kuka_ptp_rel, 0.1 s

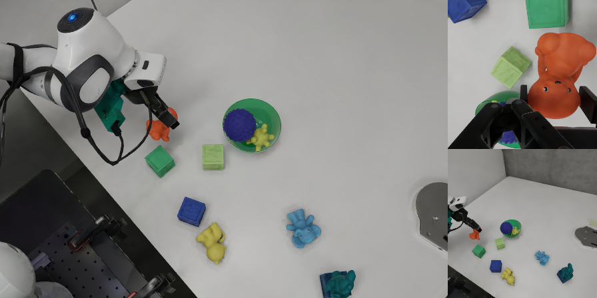R joints 87 41 -55 -136 26 156 24, 481 157 159, 18 -34 -92, 17 94 -31, 58. Camera 280 -245 1082, 24 26 -94, 72 -69 0

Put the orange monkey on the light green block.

PTP_REL {A1 0.59, A2 1.00, A3 -0.49, A4 -0.93, A5 0.02, A6 1.68, A7 1.11}
GRIP(18.3)
